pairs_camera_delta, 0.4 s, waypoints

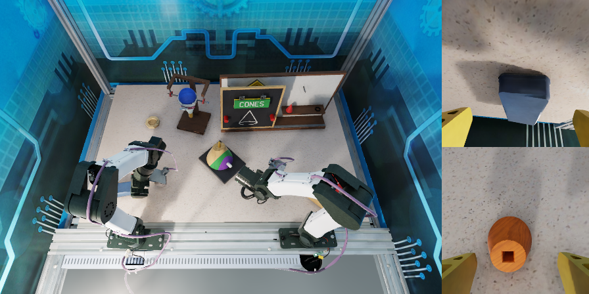R 198 134 988, 34 -7 94, 86 42 -28, 67. L -330 141 972, -47 48 74, 16 87 -46, 84. Camera 961, -1 -50 -87

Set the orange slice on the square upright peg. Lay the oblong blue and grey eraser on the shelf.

R: position x=-3 y=-5 z=+17 rotation rx=+0.6 ry=-1.2 rz=+0.6 grip=-1 | L: position x=-11 y=+11 z=+21 rotation rx=+0.6 ry=+0.3 rz=+0.5 grip=+1
